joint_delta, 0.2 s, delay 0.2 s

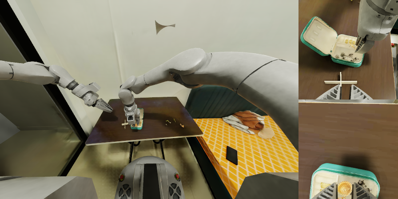R joints 34 13 -128 -64 7 22 59, 361 115 47, 20 -8 -98, -10 99 -10, 18. L joints -66 70 157 -85 -57 -2 -65, 363 293 193, 11 -60 -79, -98 -17 0, 10. Base. Camera -120 22 580, 85 -2 -52, -2 -100 1

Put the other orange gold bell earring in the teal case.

R500500500500500500500515 L500500500500500500500501 B500500500
